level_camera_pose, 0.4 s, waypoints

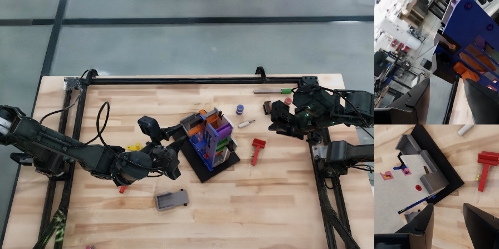R 253 822 371, -57 81 14, 80 59 -16, 28. L -26 763 336, 73 16 67, 32 78 -54, 32. Camera 1041, -1 90 43, 100 1 0
R563705343443581514580559484028 L493691334573516567532578446032

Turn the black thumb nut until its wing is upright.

L494691335572516567532578446033
